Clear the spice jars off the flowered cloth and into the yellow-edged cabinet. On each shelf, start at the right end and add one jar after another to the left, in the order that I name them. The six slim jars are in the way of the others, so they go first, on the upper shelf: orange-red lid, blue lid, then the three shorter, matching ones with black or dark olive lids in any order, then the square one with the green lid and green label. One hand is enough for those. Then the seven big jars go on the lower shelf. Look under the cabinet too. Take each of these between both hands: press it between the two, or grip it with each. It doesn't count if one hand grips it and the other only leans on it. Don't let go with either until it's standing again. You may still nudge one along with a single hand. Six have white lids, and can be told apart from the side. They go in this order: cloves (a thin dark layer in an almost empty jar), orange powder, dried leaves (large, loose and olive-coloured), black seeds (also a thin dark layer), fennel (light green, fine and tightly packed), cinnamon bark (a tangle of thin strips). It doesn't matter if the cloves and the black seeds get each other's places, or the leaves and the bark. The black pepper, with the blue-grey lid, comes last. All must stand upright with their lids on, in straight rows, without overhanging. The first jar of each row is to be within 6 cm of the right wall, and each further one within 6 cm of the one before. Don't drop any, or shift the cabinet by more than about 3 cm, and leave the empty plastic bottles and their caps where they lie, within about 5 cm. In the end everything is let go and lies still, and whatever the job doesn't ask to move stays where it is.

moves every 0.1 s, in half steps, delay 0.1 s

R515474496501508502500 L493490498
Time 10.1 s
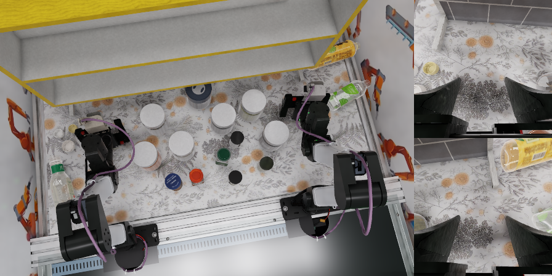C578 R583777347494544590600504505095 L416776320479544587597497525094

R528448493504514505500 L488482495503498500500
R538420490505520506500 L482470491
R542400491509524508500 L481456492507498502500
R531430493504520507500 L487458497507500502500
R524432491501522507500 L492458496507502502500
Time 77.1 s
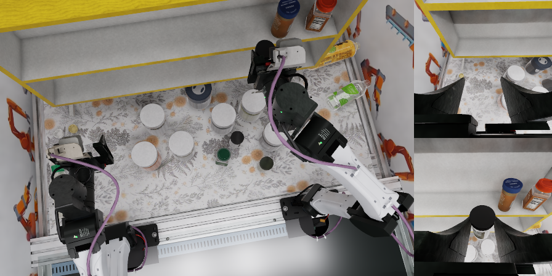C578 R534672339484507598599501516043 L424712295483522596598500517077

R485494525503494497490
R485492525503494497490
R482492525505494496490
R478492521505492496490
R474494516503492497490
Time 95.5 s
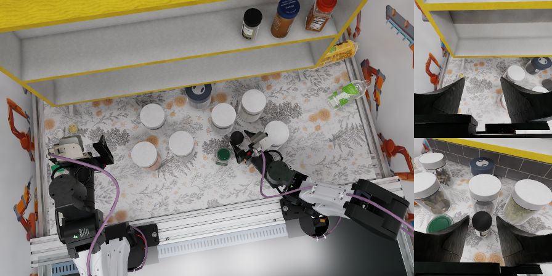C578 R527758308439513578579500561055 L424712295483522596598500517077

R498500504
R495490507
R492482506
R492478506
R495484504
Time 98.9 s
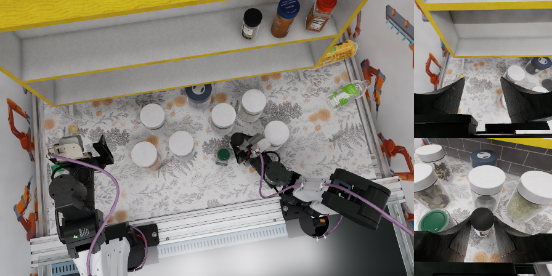C578 R526764308439514578579501562044 L424712295483522596598500517077

R506514498498500494490
R504514499498500494490
R504514499498500494490
R504514499498500494490
R504486499499500496490
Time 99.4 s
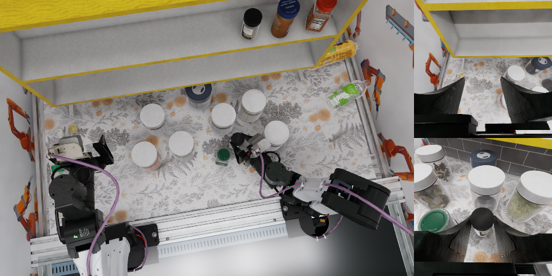C578 R527764308439513578579501562044 L424712295483522596598500517077

R503460500502500499490
R506438498502502499490
R502416499504504502490
R497390497506506508490
R496376495508510509490
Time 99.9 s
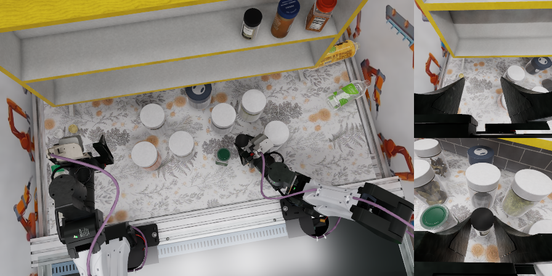C578 R530761306441519578579498561044 L424712295483522596598500517077

R505368491508514509490
R517364489506518508490
R524354488506522508490
R530346489506524511490
R529334494506528513490
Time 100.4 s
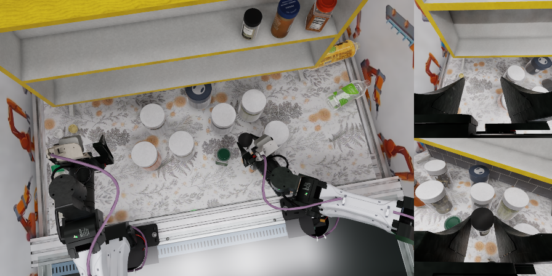C578 R531742303446517582583494556044 L424712295483522596598500517077

R530326502506530513490
R516322523507530515490
R502328540507528515490
R483340555504526515490
R472350564506522513490
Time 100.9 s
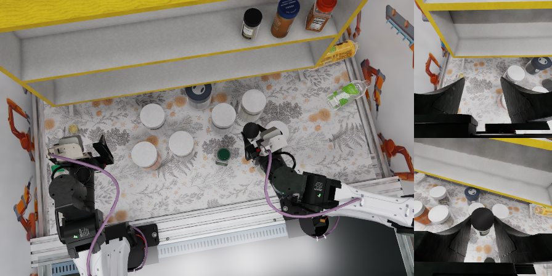C578 R531714305458514590590493543044 L424712295483522596598500517077

R465346565506520516490
R464338560508518519490
R461332563509516521490
R464338566509516521490
R467350571510518518490
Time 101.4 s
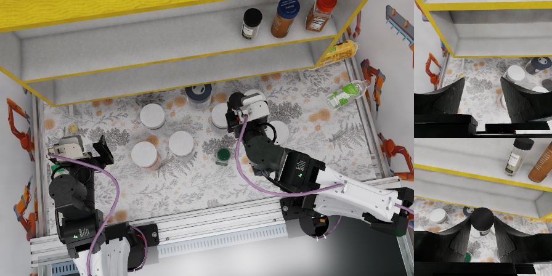C578 R520692319470514594595492531044 L424712295483522596598500517077

R472358573510518515490
R477372579511518517490
R485382585513518515490
R500410557511512514490
R509432526510506512490
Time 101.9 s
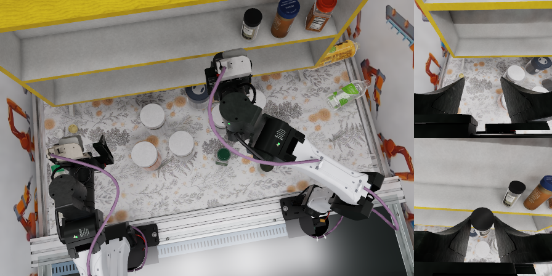C578 R511675336482511598598496519044 L424712295483522596598500517077

R516446500509500511490
R516442497510500512490
R515438496511500514490
R512438495513498515490
R510444497510498515490
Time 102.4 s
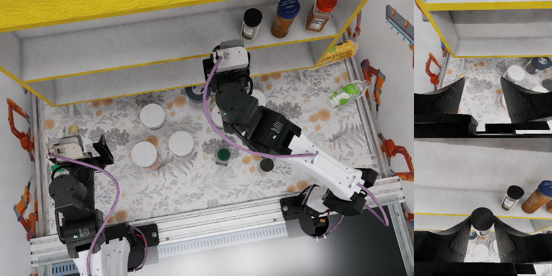C578 R511673338483511598598494517044 L424712295483522596598500517077

R507456496509500514490
R507464496507500512490
R506476498505500509490
R506488498
R506490498
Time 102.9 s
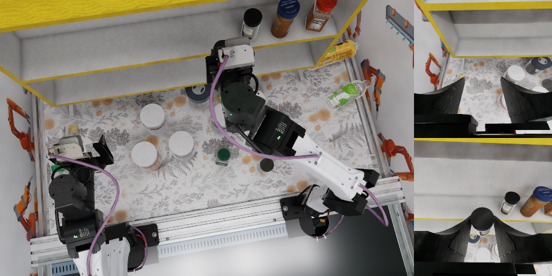C578 R511669338483507598598498517044 L424712295483522596598500517077

R506492498
R506492498
R506494498
R504496499
R502498499
hold
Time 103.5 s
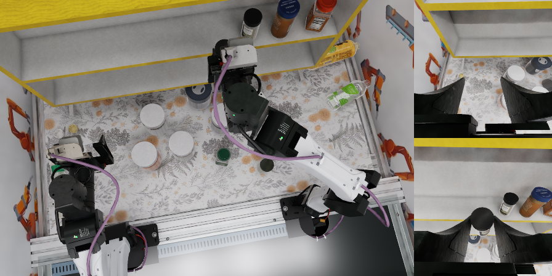C578 R512667337483506598599499517044 L424712295483522596598500517077

hold
R497504500
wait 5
R493502524
R490502547
R483502571
R470516587498496494490
R453534591495492491490
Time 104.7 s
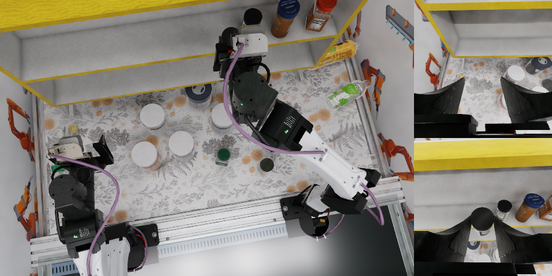C578 R515662343487502599599504513044 L424712295483522596598500517077

R449540589494490489490
R455538562493490488490
R463552543491490486490
R469564531489490486490
R471572531489492486490
